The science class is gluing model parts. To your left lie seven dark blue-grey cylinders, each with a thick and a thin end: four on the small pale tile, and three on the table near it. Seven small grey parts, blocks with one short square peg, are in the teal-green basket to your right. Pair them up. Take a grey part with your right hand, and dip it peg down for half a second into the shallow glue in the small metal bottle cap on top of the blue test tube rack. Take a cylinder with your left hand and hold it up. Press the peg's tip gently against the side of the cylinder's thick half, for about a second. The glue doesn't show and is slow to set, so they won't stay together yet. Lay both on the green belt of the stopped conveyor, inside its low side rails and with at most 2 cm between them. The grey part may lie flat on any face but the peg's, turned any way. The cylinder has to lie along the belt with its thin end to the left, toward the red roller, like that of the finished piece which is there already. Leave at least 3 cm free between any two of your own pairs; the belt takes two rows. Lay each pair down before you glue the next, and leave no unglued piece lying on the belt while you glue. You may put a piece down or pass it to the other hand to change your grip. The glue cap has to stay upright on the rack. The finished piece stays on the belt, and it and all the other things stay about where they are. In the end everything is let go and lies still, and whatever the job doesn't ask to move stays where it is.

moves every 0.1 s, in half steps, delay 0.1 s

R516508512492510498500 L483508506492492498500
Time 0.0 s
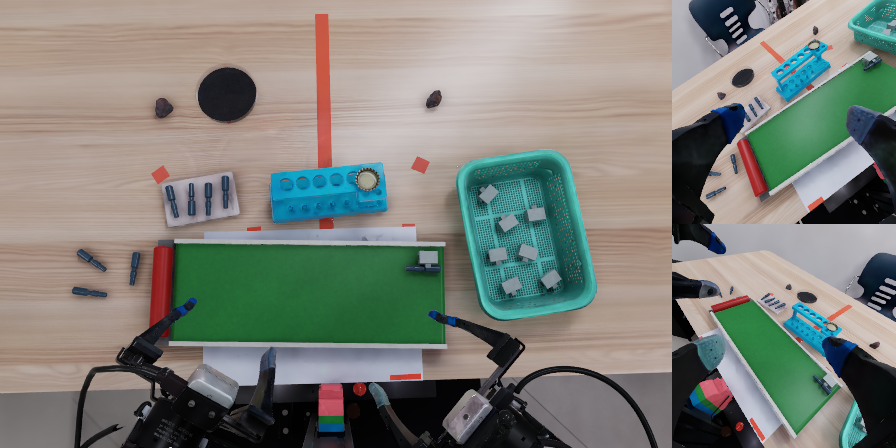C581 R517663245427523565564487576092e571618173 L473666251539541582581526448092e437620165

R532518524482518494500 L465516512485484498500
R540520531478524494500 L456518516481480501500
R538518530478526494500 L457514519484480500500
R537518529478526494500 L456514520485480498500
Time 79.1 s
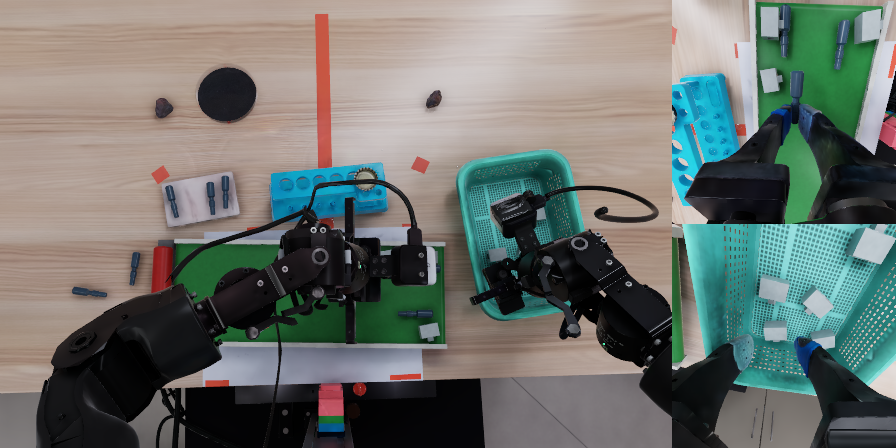C581 R560704266500600500593500538040e585624227 L512695267534594500500500400006e448641240

R499504497 L497506498
R499504497 L497504498
L495504497
L497504498
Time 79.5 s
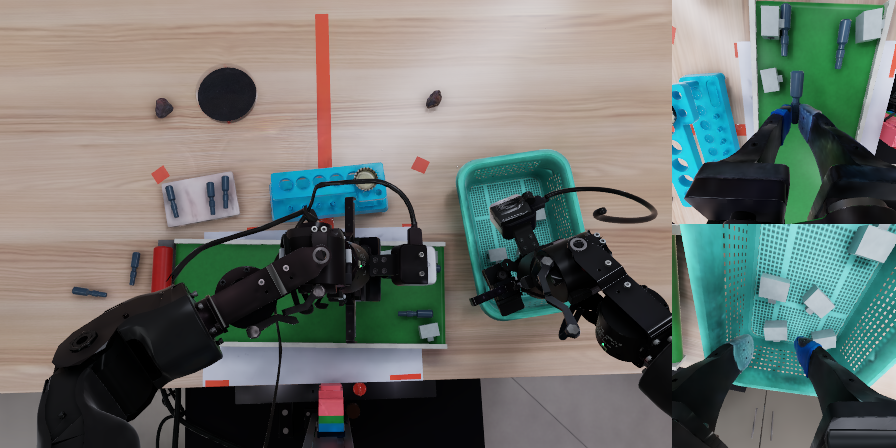C581 R560704265500600500593500538040e585624227 L512695266533594500500500400006e448641240

L497502501
hold
hold
hold
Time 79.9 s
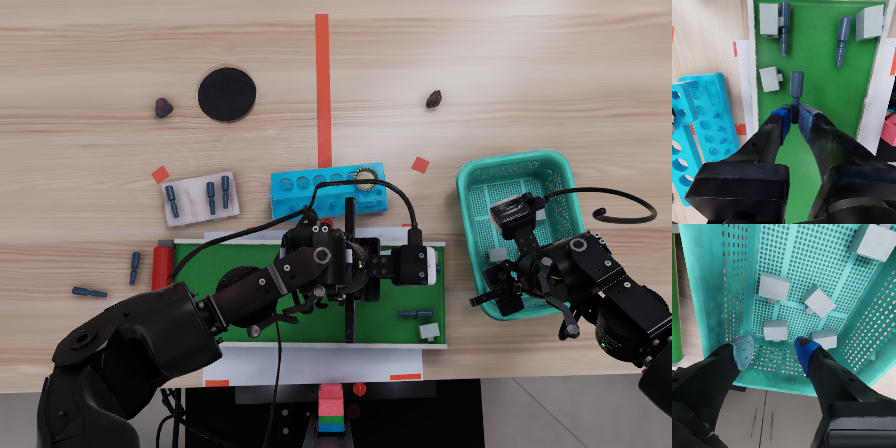C581 R560704265500600500593500538040e585624227 L512695266533595500499500400006e448641241

hold
R500506500502498501500 L500516500501500503494
R501514498502496501500 L500530500500502504494
R502518497 L501532498
R501518498 L500528496
R502516501 L500524496
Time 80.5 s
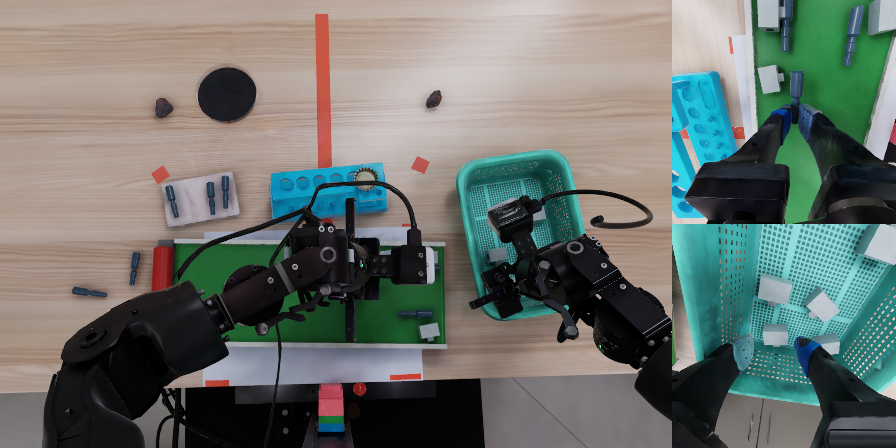C581 R560707265499600501592500540040e584625227 L511700267531595500499500400006e450641241

R500516500 L501524494
R501514498500500500495 L501518494
R501512498500500500495 L500516493
R503510499498500499492 L501512494
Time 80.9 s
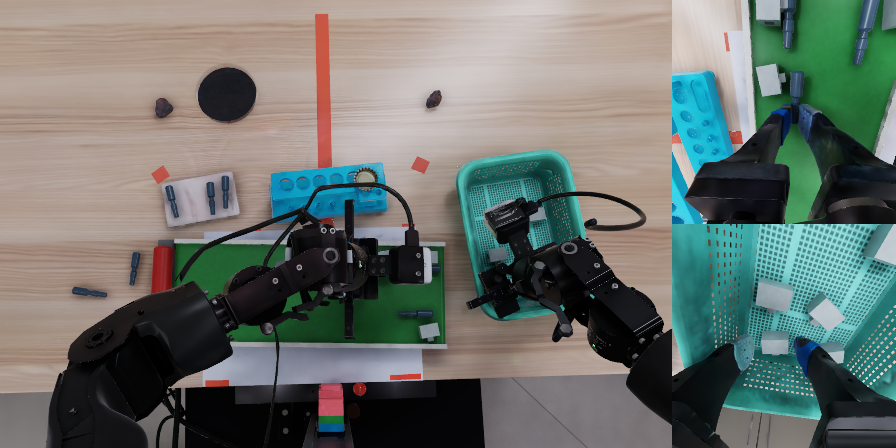C581 R560710265499600501592500540038e583626227 L511703267531595500500500400006e451642241

R500508500500500500494 L502510492
R500504500500500500479 L502506492e506508490
R502502501500500500482 L501504494
R500502500500500500489 L503502495498500499514
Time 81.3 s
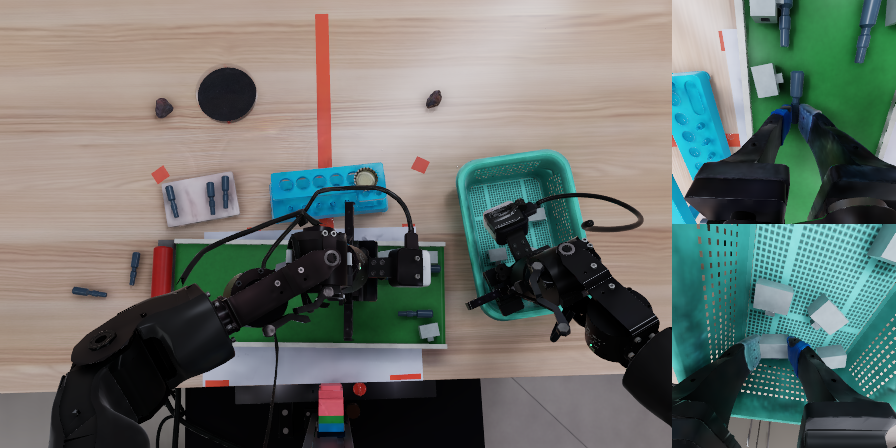C581 R560711265499600501592500540024e582627228 L511705267530595500499500400006e451642240

R500500500500500500490 L503500499500500500513
R500484500500500500490 L504500498500500500510
R500468500500500500490 L501498498
R499442506511500504490e526472471 L499484497
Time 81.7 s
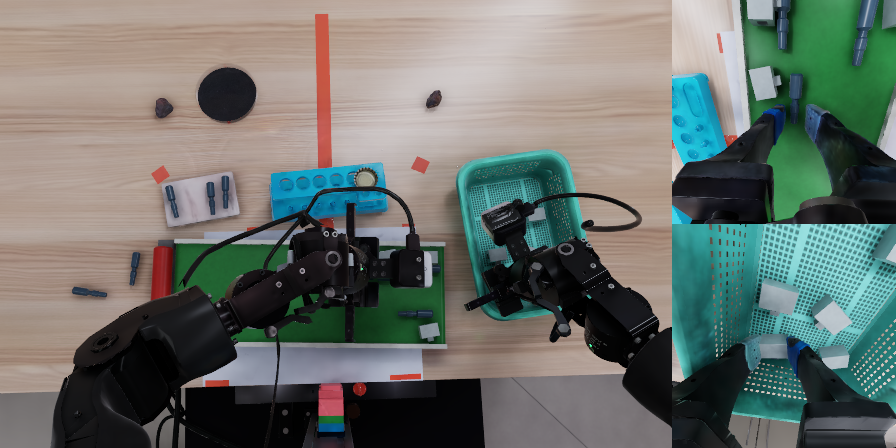C581 R559710264499600500591501541023e583626227 L512705267530595500499500400018e451643239

R497426512525502508490e536456459 L500468500
R489426514532502512490 L481446509502488501500
R480432511533498515490 L458434520505476503500
R475440515529498515490 L442448528508470502507
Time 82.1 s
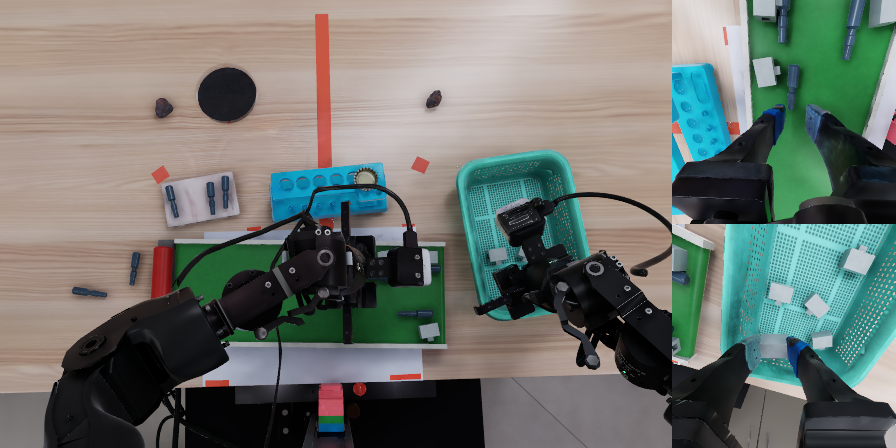C581 R558698267492598517591500541023e588619221 L508698267528596501504500400018e448642239

R476448516525500512490 L438468526508470502507
R479462516520500509490 L444482520505476503500
R476466516521500508490 L446490517505476503500
R472464520524500510490 L441492521505472503500
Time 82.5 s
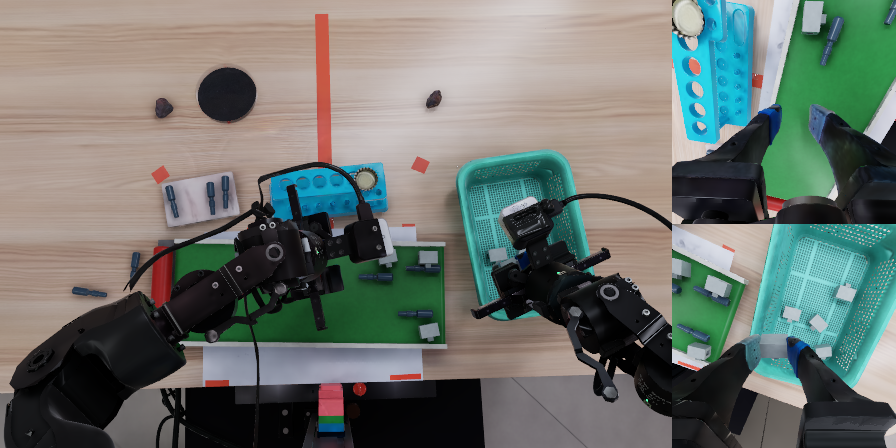C581 R553689270484593533591501542023e591613218 L497693272525596511524505403025e439640236

R473466519522500510490 L442496519504474505500
R473470519520500509490 L441498521504474505500
R470470524523500509490 L437500521504472505500
R471474522521500508490 L439500520504476505500
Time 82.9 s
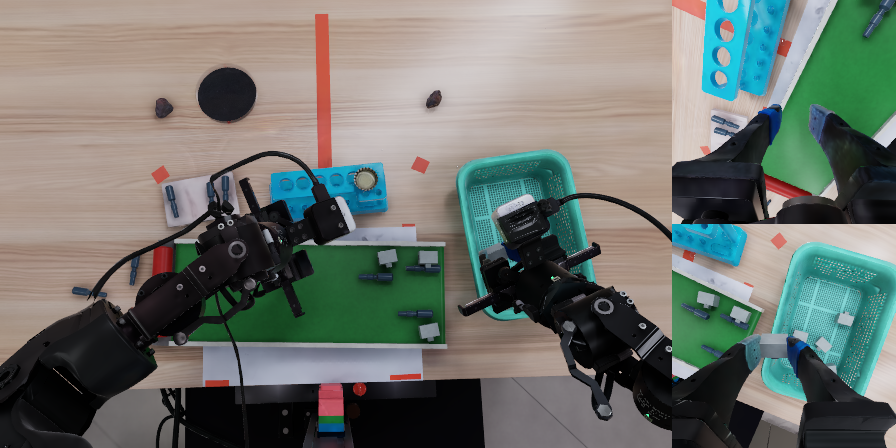C581 R547683274477585547591501542023e592612217 L485692277518597518541509409025e434639234

R468476523522500510490 L442502519507476504500
R460476525523500511490 L438504522507472504500
R465478524520500509490 L439504520504474505500
R463482523522500510490 L440506523504474505500
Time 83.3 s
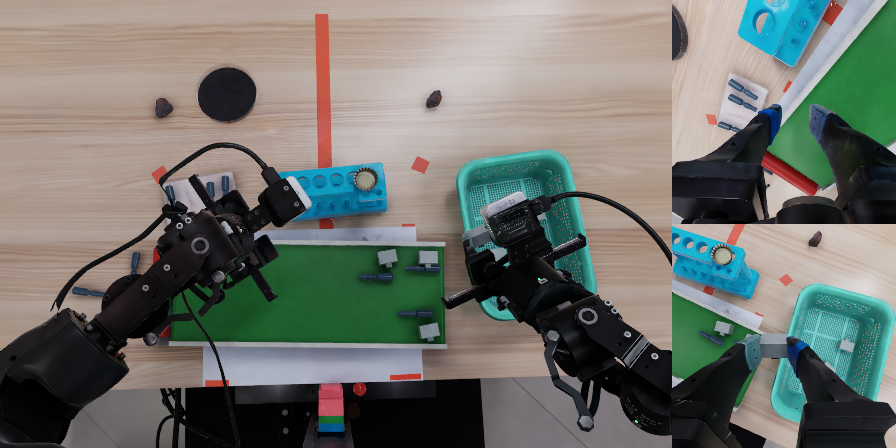C581 R541678279472576559591501542023e591615217 L473693281512596524557513419025e429637231

R461482526523500511490 L433510523506472506500
R463486523520500509490 L438512519504474505500
R467490525520502509490 L438512519504474505500
R463494527522502510490 L434514521504470505500
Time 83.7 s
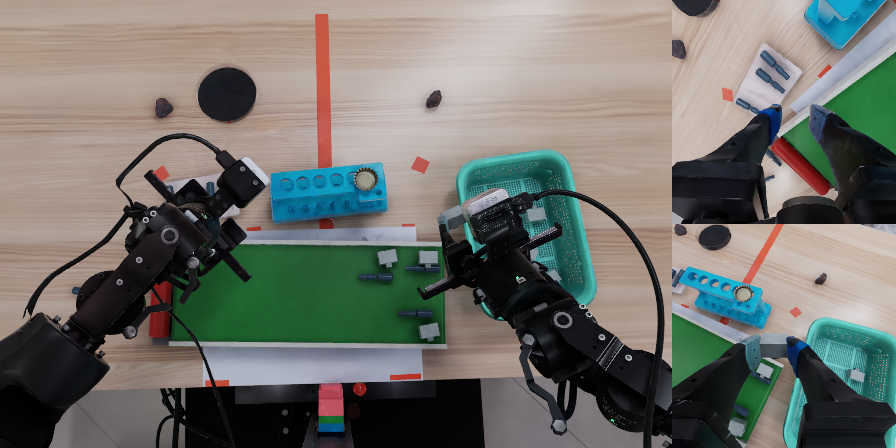C581 R533675284467563570590501543023e589620217 L461694285504596529569518430025e427636229

R466496522520500509490e477542496 L436514518503472506500
R461498526522500510490e471548494 L438520519506470506500
R456498535527502513490 L437528521506466506500
R468498523518502508490 L453522512503476506500
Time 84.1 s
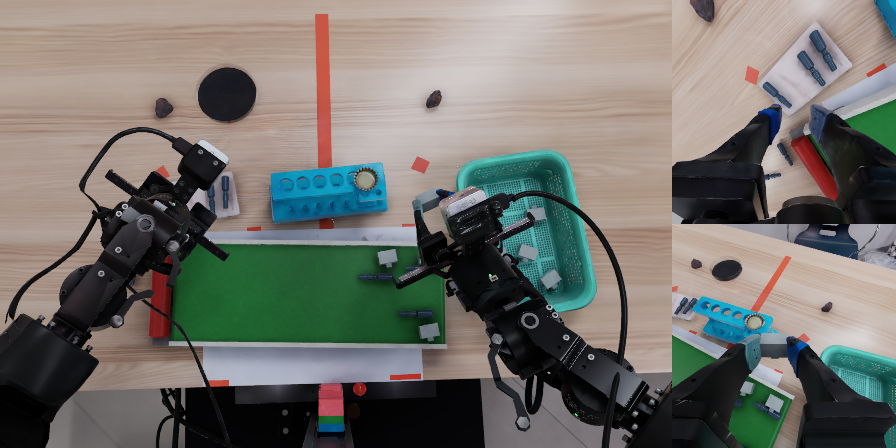C581 R525674289462548579590500543023e584628217 L449698290495594532582523447025e426636228

R471506522518502508490 L486508504505446487500
R458508531526500511490 L503500502509410468500
R469510521517500507490 L504502498507440476500
R475514518515500506490 L502502497505448480500
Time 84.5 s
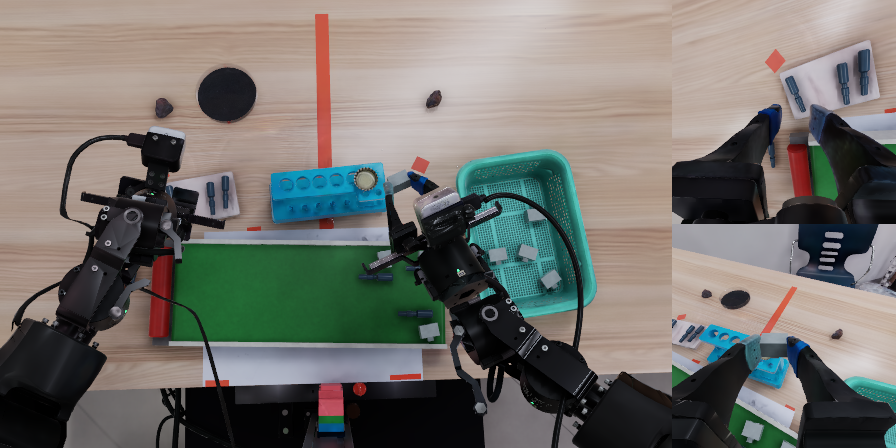C581 R517675294459533585590501543023e576637218 L444699292490594533598516486025e429639226

R476512525521500508490 L501502498506436478500
R471516525520500509490 L503500502507436476500e538530483
R486510515511502504490 L504502498504464486500e531524486
R494514510508502502490 L501510494500486493500
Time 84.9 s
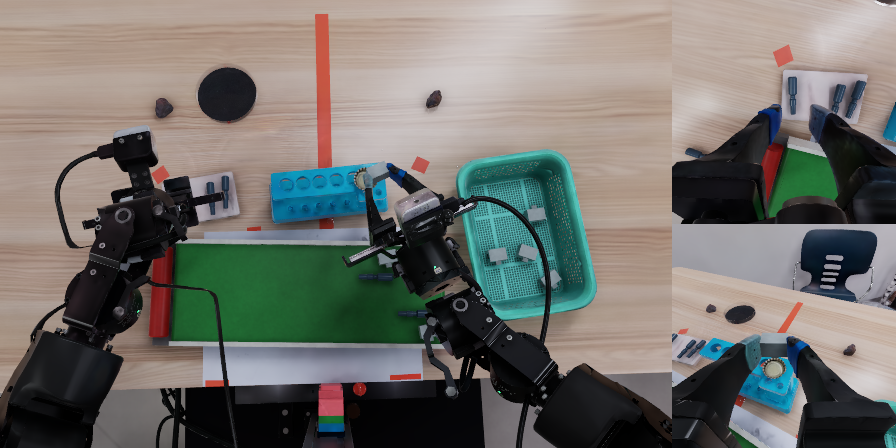C581 R512677297458520588590501543023e569642220 L445699292490594534597501524025e433643224

R494512510511500504490 L499514497
R495518509510500503490 L500514500
R498514508508500502490 L503514499
R498512508508500502490 L503512499e518510497
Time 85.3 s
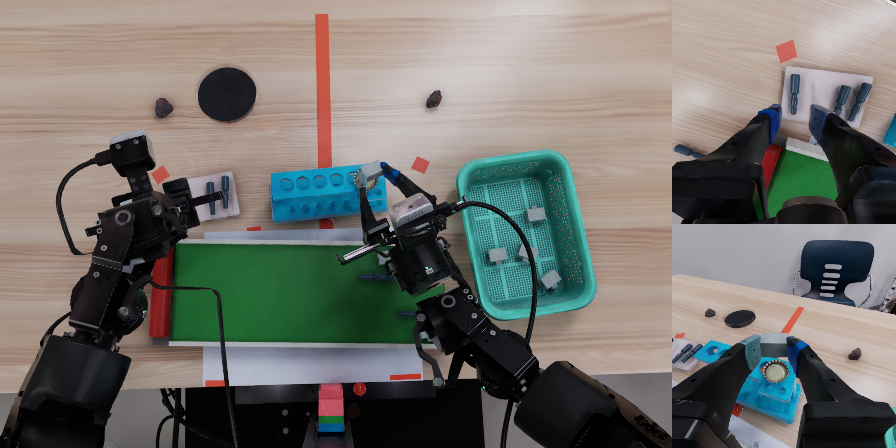C581 R511680298458513590590501543023e565644221 L444701291490594533596500528025e436645223

R497510510508500502490 L501510498e519510495
R497512510508502502490 L502512497
R498508508506502501490 L499510497
R500504504 L500506500
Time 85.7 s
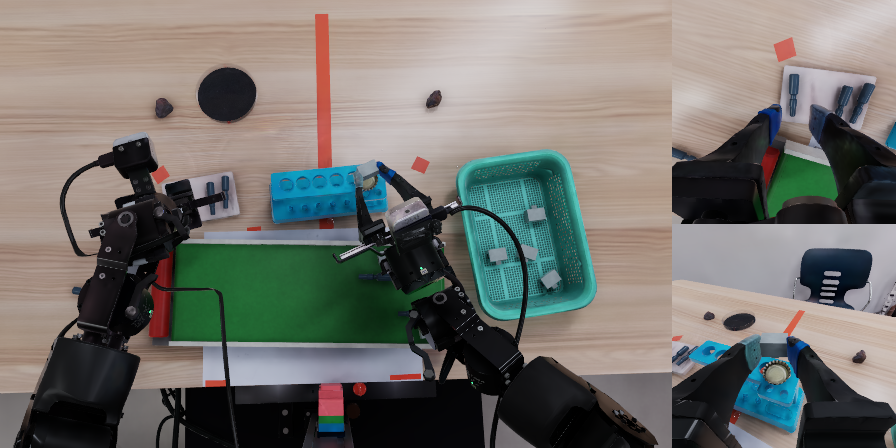C581 R510683299458508590591501542023e561646222 L445703291491594533596499528025e438646222

R501496505
R501494505
R501494505
R502498504
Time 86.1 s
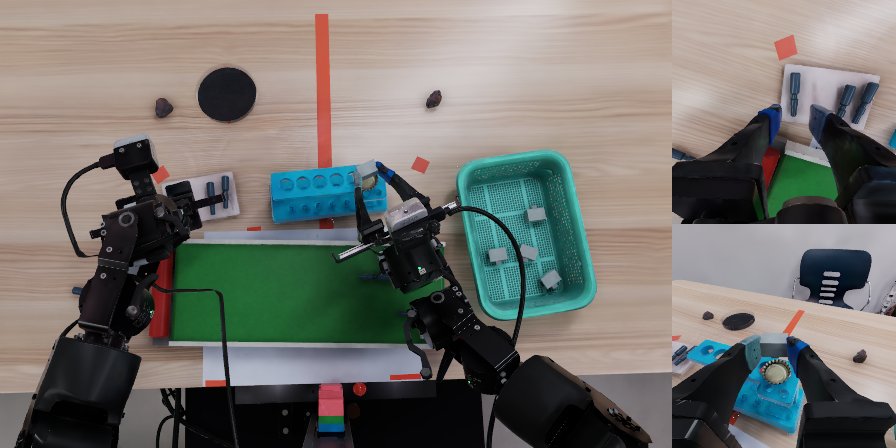C581 R510683300458507590591500542023e560646222 L445704291491594533596499528025e438646222

hold
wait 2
L500506500
L500514500
L498520499
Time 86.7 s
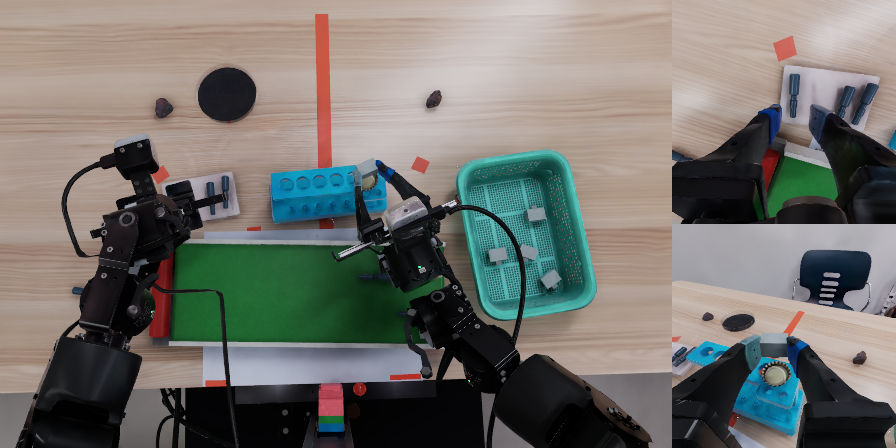C581 R510683300458507590591500542023e560646222 L445705291491594533596499528025e439646223

L498520499
L501518498
L502516501
L501512503500498500490
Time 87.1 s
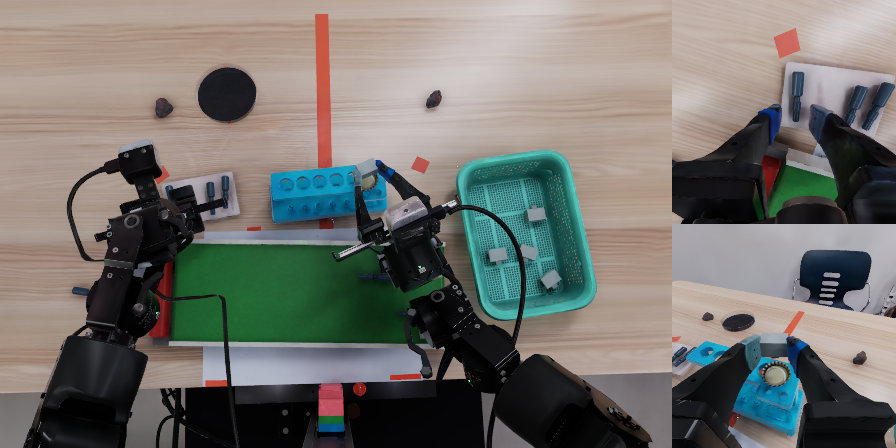C581 R510683300458507590591500542023e560646222 L444709291491594533596500528025e440647223

L499508502500498500490e515506502
L501504503502500501479e514506499
L502504501500500500484
L500506496497500501493
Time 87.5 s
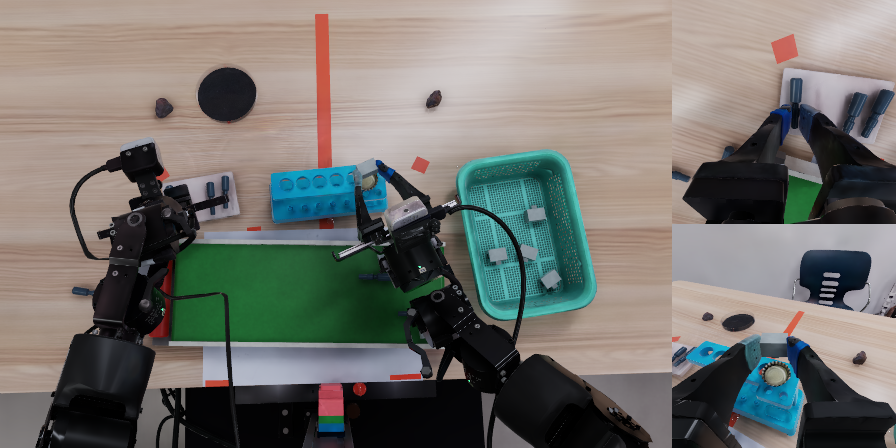C581 R510683300458507590591500542023e560646222 L444710292490593534596500529007e442647223

L500504493498500499493
R498516499 L500488493498500499493
R499534497 L500472493
R499536497 L503456495507506500493
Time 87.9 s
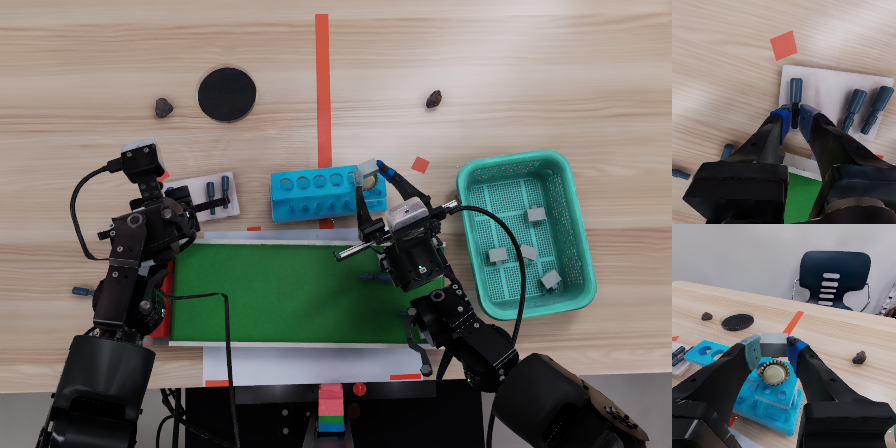C581 R510685300458506591591500542023e559647222 L445709291491594533596499528007e442647222

R498526499 L505454496514512499493
R497516501 L506464490513514498493
R496508500 L504478493507510500493
R498506496 L507482492508510498493
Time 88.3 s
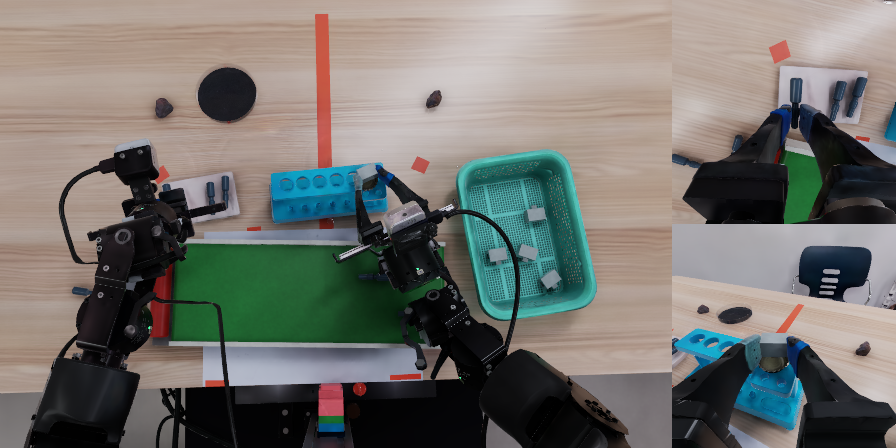C581 R510689300458507591591500542023e556648223 L445701291493591541598498522007e438647217

R498504496 L510482492511512497493
R498506496 L506484490513512498493
R498506496 L507486492510512499493
R498504496 L504490493507510500493
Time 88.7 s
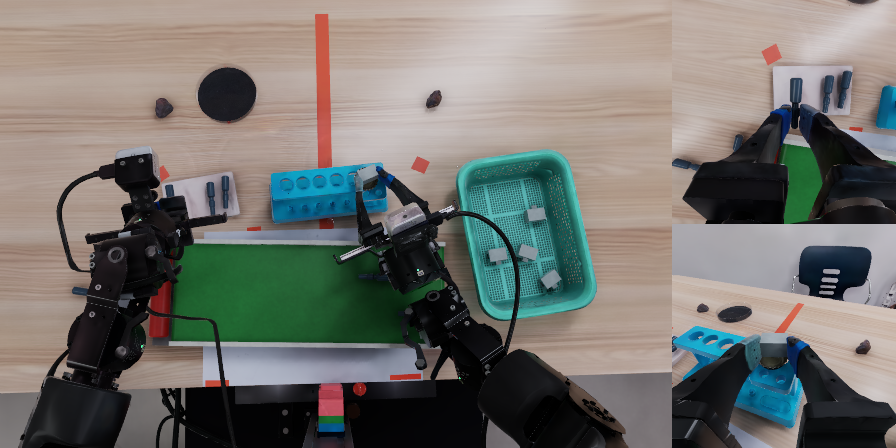C581 R510690300458506591591500542023e555648223 L447698289498588547599495514007e436646213

R497502498 L506488494513514498493e496500475
R497504498 L507486492518518497493e493496465
R497502498 L505490491515516497493
R497502498 L501494494507508500493
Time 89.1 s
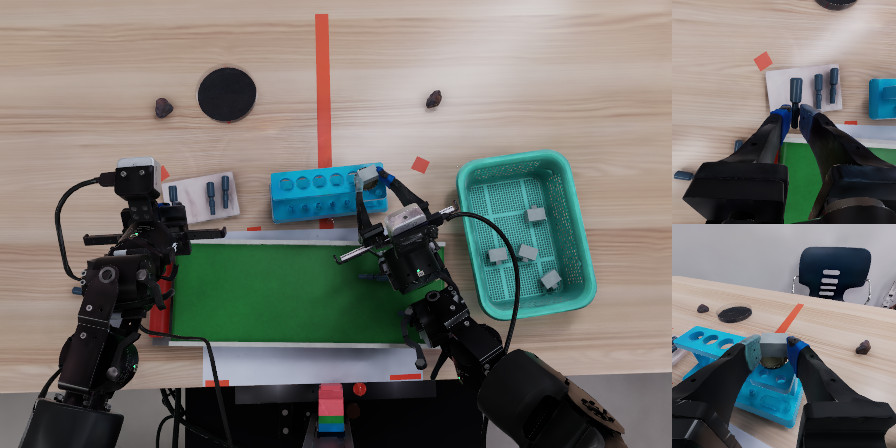C581 R510690300458506591591500542023e555648223 L448696289504583556600493503007e435646209

R498502496
R499504497
hold
hold
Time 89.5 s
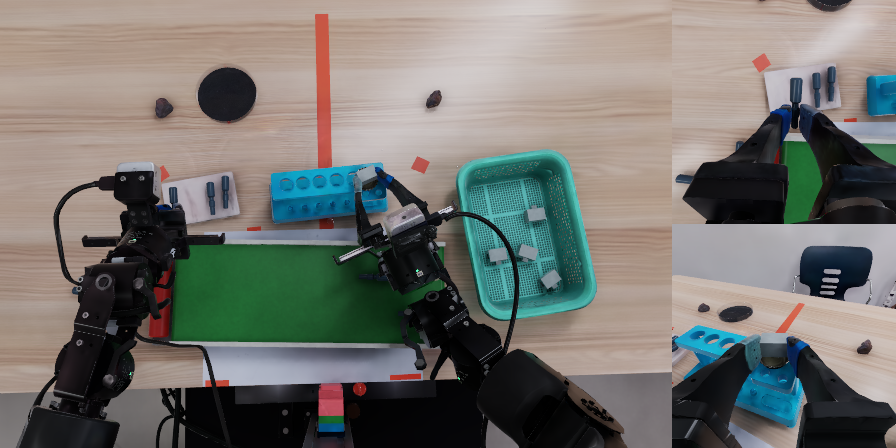C581 R510690299458506591591500542023e555648223 L448696288505582557600493501007e434646207

hold
hold
hold
R500492500 L514494496508510498493
R500486500 L526486492518520497493
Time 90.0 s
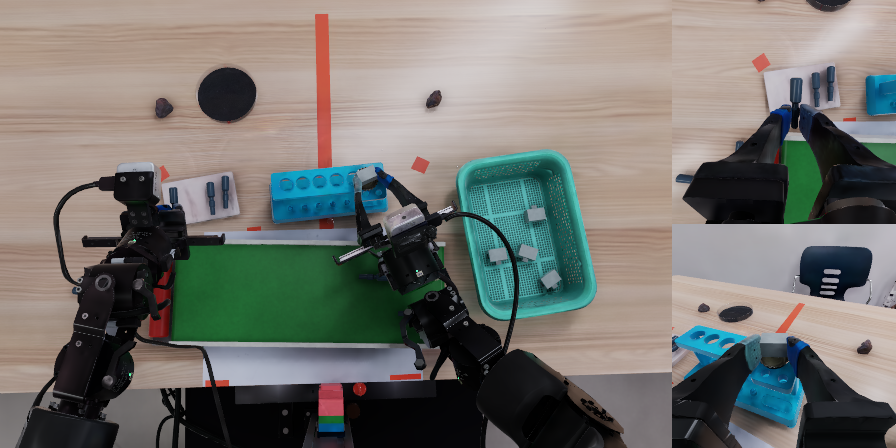C581 R510690299458507590591500542023e555648223 L449695288506581558600492499007e434645206

R500472500 L532486484521524496493
R505466499 L534488485523524497493
R498462496488496500490 L536488486523526497493
R490466494477494500490 L537490485523526497493
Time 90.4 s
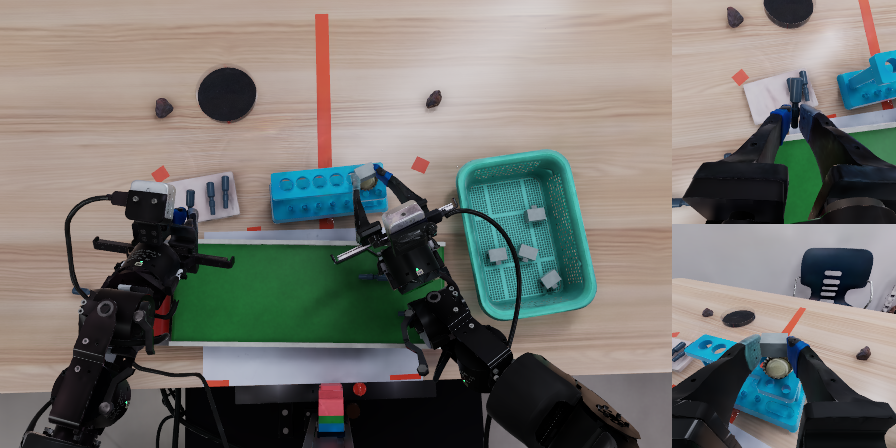C581 R509685299457509590590501543023e559647222 L455692286519570568598491483007e432644201

R485466494472494500490 L538492483522526499493
R479472492468492500490 L539494481520526498493
R477474491468492500490 L538494483523526497493
R478472494469492501490 L538496483523526497493
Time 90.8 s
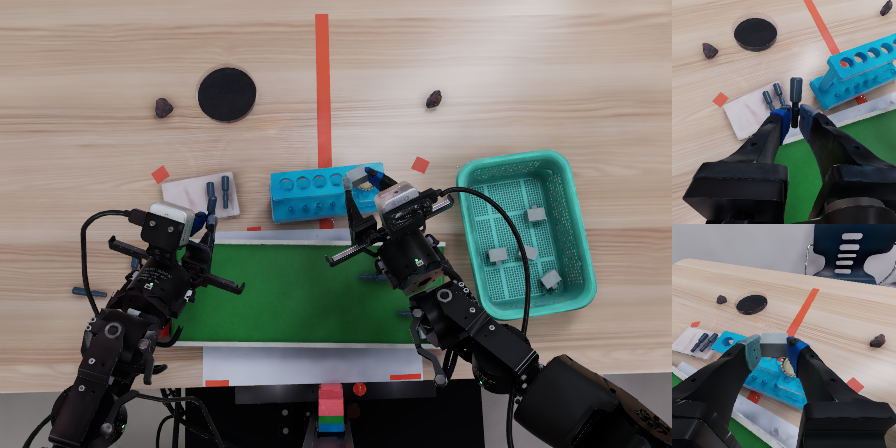C581 R506682297453530583588510546023e566643222 L462688284533557575593494464007e431642197

R477476491468492500490 L537502480520526498493
R481478493469492498490 L536500482520526498493
R480476495469492498490 L534498481520526498493
R480478495468492500490 L536498482520526498493
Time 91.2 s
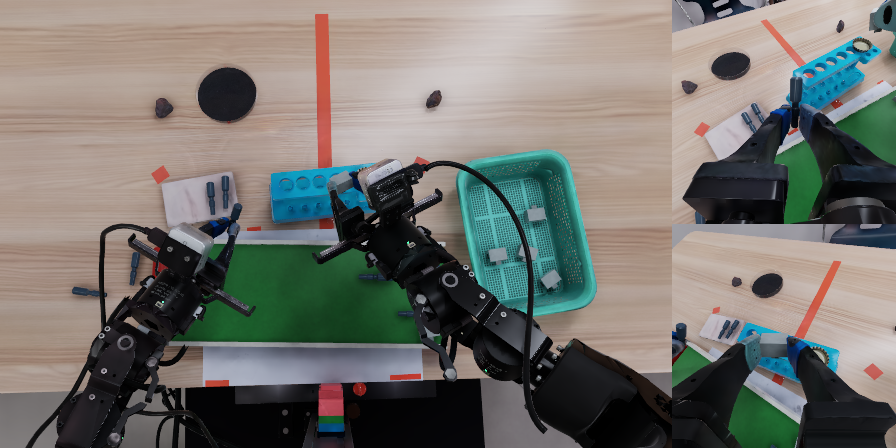C581 R501680294449550570585521548023e568641226 L470686282548542577585499447007e430641197

R478478494468494500490e489498523 L535498484522526499493
R478480494469494498490e484500528 L536496486522526499493
R473480491468492500490 L534494490522526499493
R476480493468492500490 L536494491522526499493
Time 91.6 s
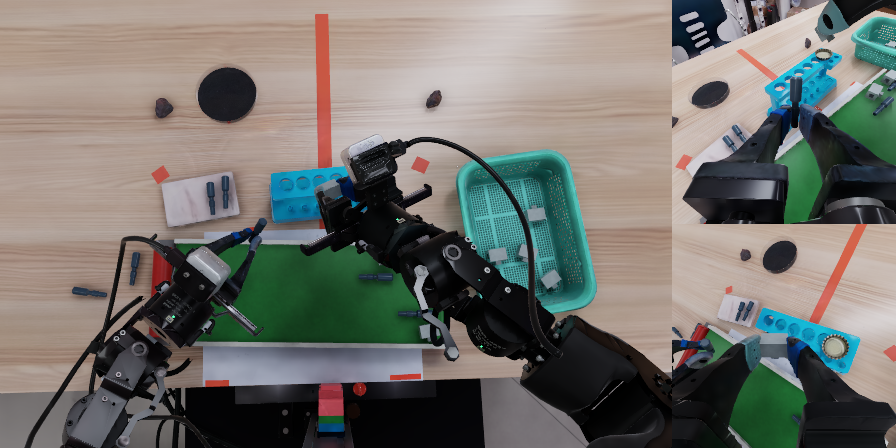C581 R497678291447567551583530546023e566640232 L477684278562529573574507433007e429641198

R478482494468494500490 L536494491523526497493
R479484492468496500490 L536494491523526497493
R488488497482498499490 L524500495513514498493
R491490499484498500490 L520500498510512499493
